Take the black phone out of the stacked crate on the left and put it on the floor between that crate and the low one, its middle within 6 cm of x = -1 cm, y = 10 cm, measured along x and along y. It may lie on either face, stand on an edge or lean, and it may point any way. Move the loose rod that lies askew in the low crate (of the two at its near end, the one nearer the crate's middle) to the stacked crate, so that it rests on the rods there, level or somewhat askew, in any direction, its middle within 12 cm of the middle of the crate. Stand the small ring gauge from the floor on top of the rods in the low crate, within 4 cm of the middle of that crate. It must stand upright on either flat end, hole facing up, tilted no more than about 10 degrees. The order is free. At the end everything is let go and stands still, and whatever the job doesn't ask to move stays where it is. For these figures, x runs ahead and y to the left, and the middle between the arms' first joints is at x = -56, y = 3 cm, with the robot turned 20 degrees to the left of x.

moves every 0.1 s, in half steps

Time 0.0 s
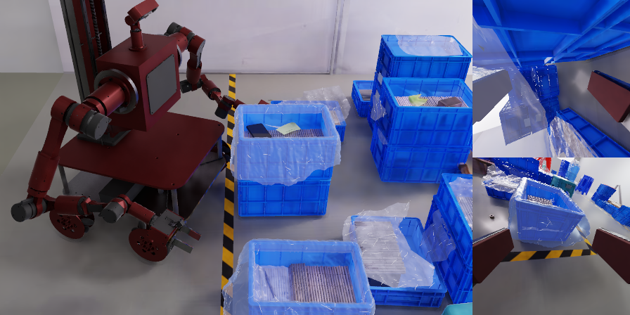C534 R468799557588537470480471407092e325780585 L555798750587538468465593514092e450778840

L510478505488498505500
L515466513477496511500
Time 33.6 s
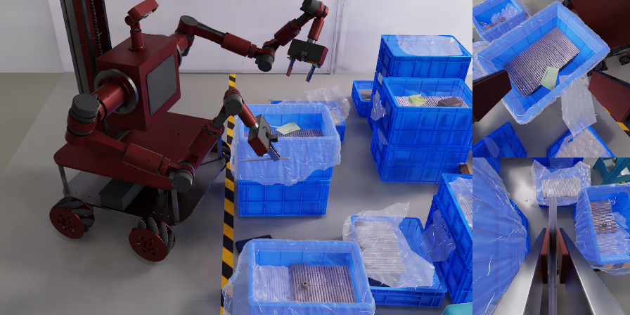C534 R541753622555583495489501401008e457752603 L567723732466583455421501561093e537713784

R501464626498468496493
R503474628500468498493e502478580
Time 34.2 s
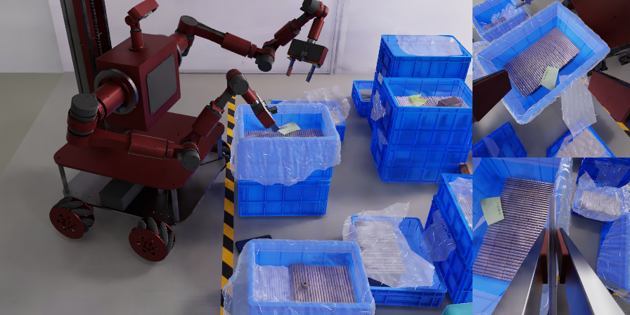C534 R543746667555582515525500403008e458743627 L567723732466583455421501561093e537713784

R509498631500474500493e486466581
R507506631500474500493e482464583
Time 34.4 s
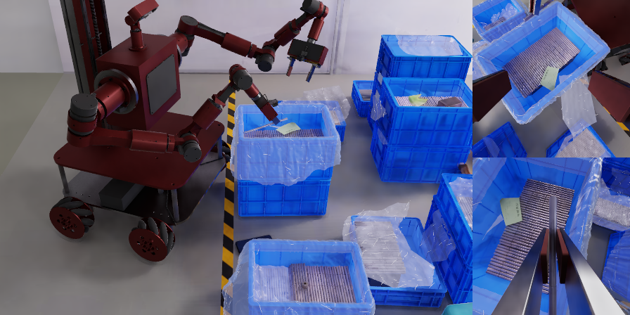C534 R544746681554582520535499406008e457739635 L567723732466583455421501561093e537713784

R505510630500476502493
R505546594496484508493
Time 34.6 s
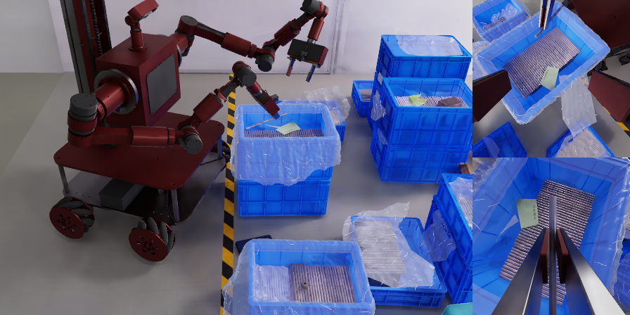C534 R545749694551583524543500410008e456735641 L567723732466583455421501561093e537713784

R505580558493490514493
R503594526493494518493e489488527
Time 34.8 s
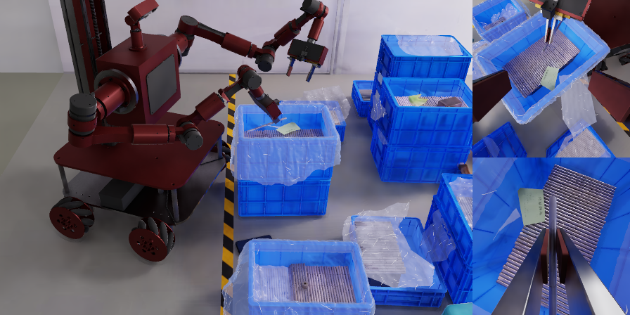C534 R545759698545586522546499411008e456733643 L567723732466583455421501561093e537713784

R500598502491498518493e491492522
R498584500493500514493
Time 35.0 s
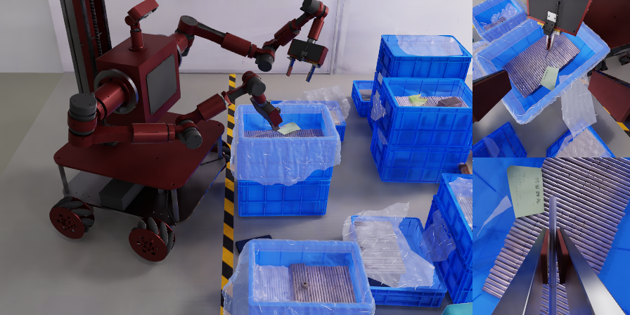C534 R545767698540589520546499411008e455732645 L567723732466583455421501561093e537713784

R500566500496500508493
R500544500
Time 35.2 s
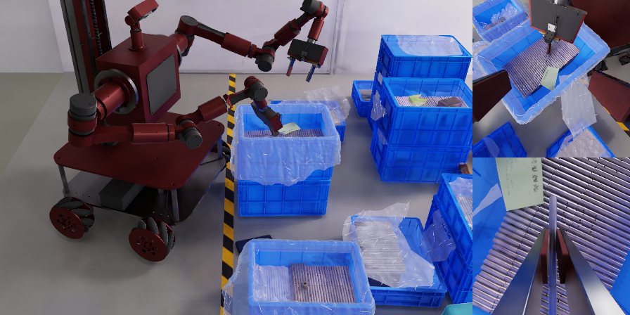C534 R545775699537591520546500411008e455733645 L567723732466583455421501561093e537713784

R500530500
R500516500
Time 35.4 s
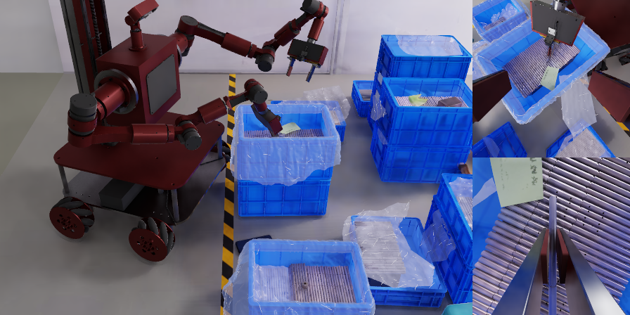C534 R545777699537591520546500411008e454734645 L567723732466583455421501561093e537713784

Re494500508
Re495498510
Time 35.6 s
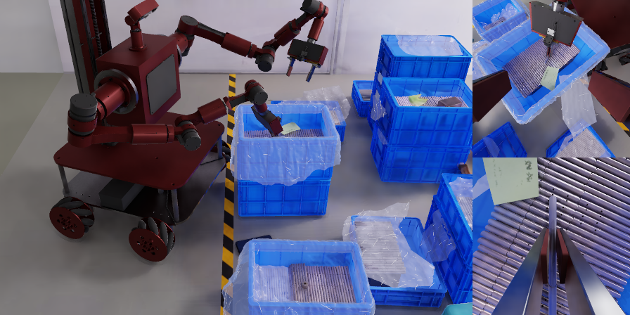C534 R545778698537591519546499411008e454734646 L567723732466583455421501561093e537713784

hold
hold
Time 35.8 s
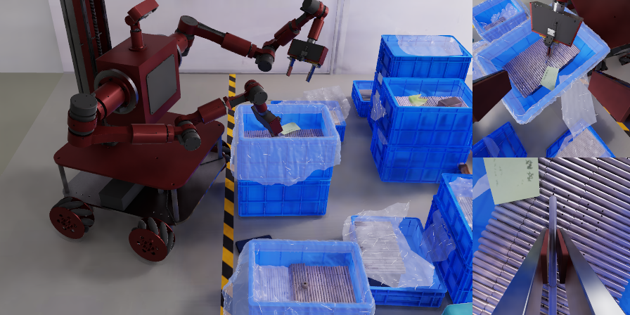C534 R545778698537591519546499411008e453734646 L567723732466583455421501561093e537713784

hold
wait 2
R500498500500500500525
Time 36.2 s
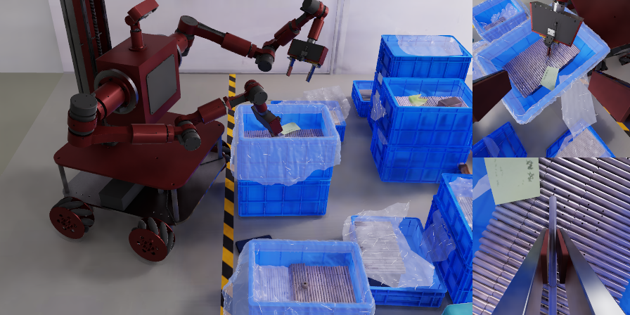C534 R545778698537591519546500411015e453734646 L567723732466583455421501561093e537713784

R500500500500500500525
R500500500500500500509
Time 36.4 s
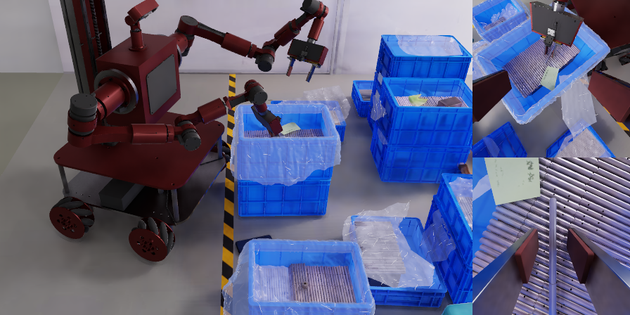C534 R545778699537591519546500411032e453734646 L567723732466583455421501561093e537713784

hold
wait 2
R500478502
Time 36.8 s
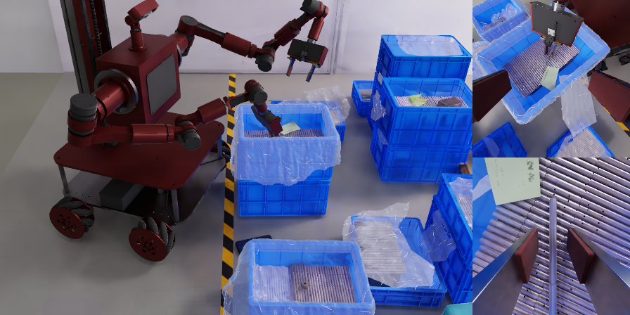C534 R545777699537591519546500411032e454733646 L567723732466583455421501561093e537713784

R500454502
R502424500502502494500
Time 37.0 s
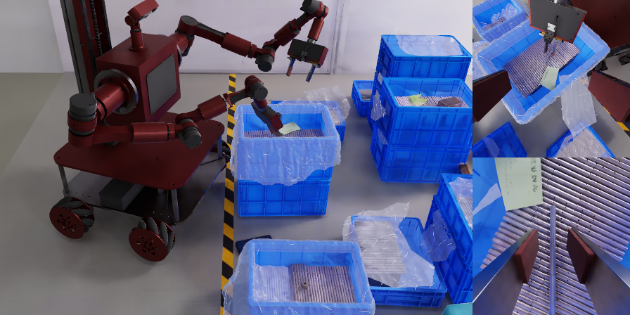C534 R545771699538591519546499411032e454731646 L567723732466583455421501561093e537713784

R500402498507502486500
R495396480511504481500
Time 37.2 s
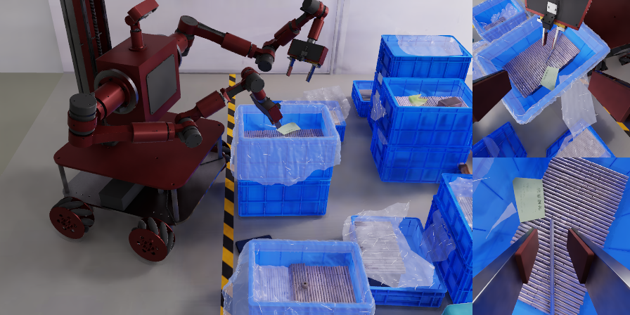C534 R545759698544587522545500411032e453732647 L567723732466583455421501561093e537713784

R492394462513508477500e471538515
R487428439507514484500e475532513
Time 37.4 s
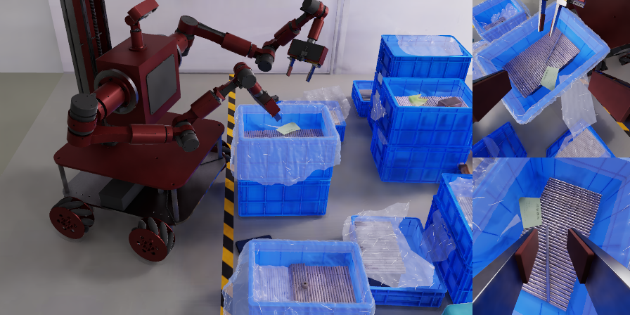C534 R544748693551582524542500409032e451736648 L567723732466583455421501561093e537713784

R482460423502518496500
R487478437500514500500
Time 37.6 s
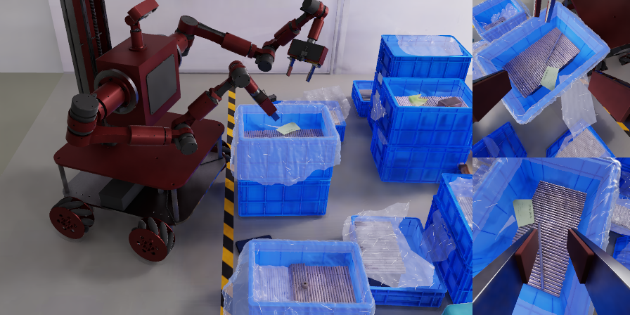C534 R542745685554582521536500407032e450738647 L567723732466583455421501561093e537713784

R492486460500510500500
R497494480
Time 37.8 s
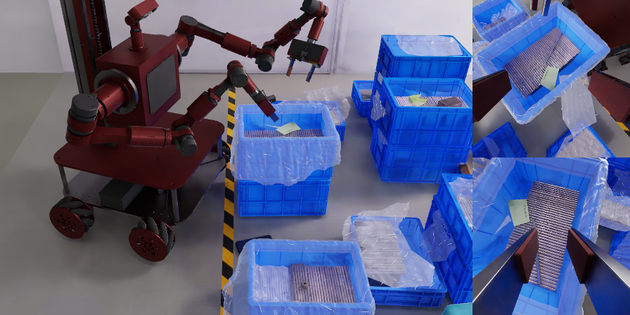C534 R542743682554582519534500406032e450739647 L567723732466583455421501561093e537713784

R500500496
Re496498508
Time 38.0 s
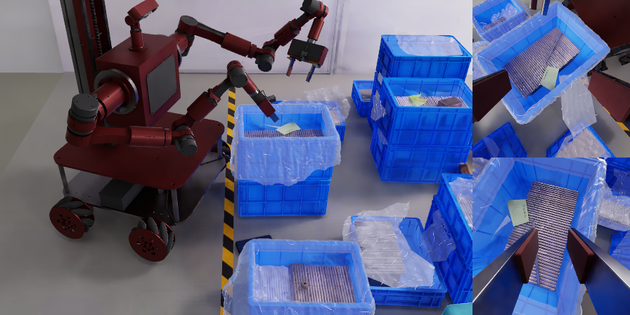C534 R542743681554582519533500406032e450739647 L567723732466583455421501561093e537713784

hold
hold
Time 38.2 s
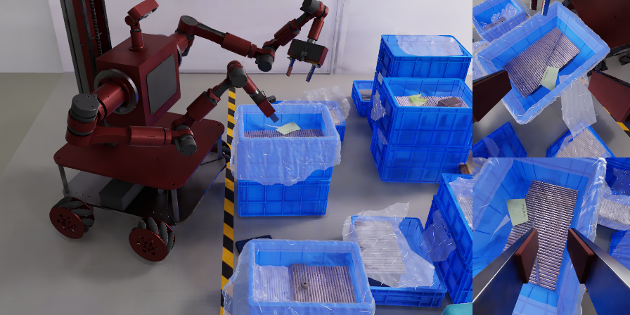C534 R541744681554582519533500406032e450739647 L567723732466583455421501561093e537713784

hold
hold
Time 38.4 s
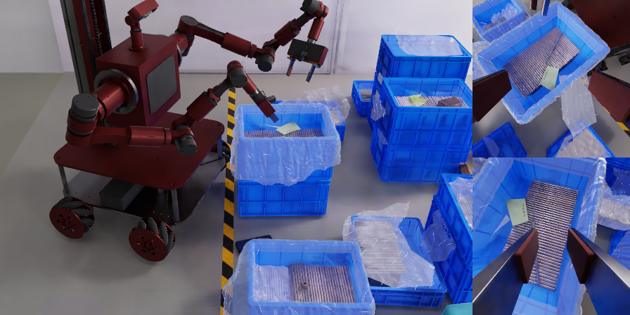C534 R541744681554582519533500406032e450739647 L567723732466583455421501561093e537713784

hold
hold
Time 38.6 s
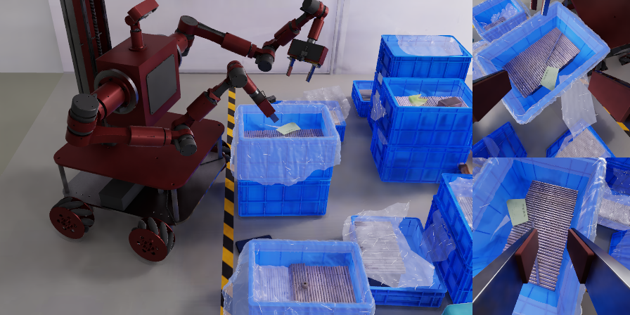C534 R541744681554582519533500406032e450739647 L567723732466583455421501561093e537713784

hold
hold
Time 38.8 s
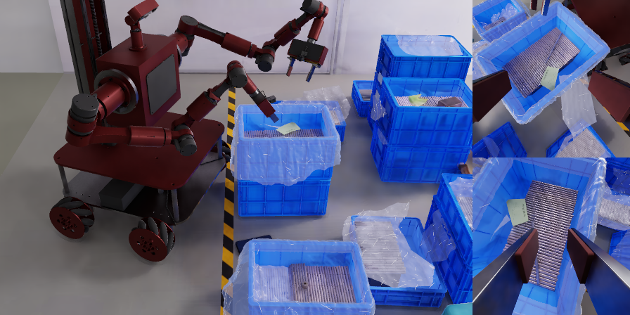C534 R541744681554582519533500406032e450739647 L567723732466583455421501561093e537713784

hold
hold
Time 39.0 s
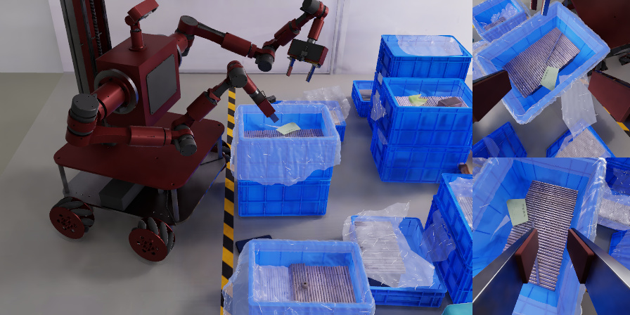C534 R541744681554582519533500406032e450739647 L567723732466583455421501561093e537713784

hold
hold
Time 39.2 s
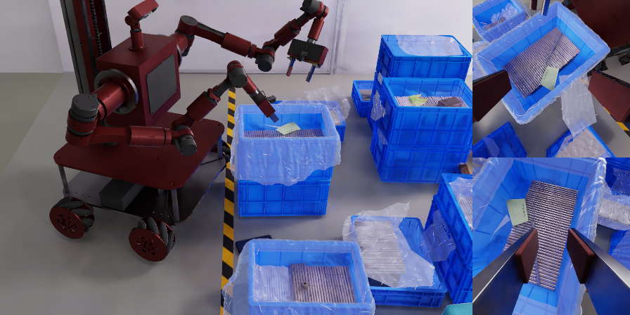C534 R541744681554582519533500406032e450739647 L567723732466583455421501561093e537713784

hold
hold
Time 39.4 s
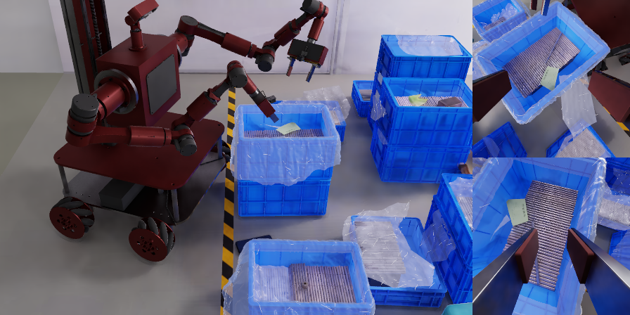C534 R541744681554582519533500406032e450739647 L567723732466583455421501561093e537713784

done
